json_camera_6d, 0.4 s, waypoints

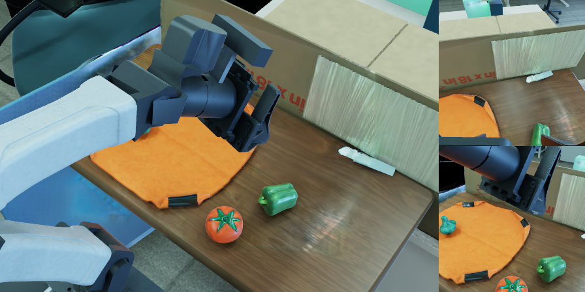R 41 -32 813, 66 -2 75, 61 59 -52, 73. Camera 759, 0 -64 -77
{"arm": {"position": [0.041, -0.032, 0.813], "rotation": [0.434, -0.808, -0.399, 0.615, 0.589, -0.524], "gripper": 0.073}}

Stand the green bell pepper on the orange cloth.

{"arm": {"position": [0.053, 0.060, 0.837], "rotation": [0.436, -0.698, -0.568, 0.367, 0.715, -0.595], "gripper": 0.073}}
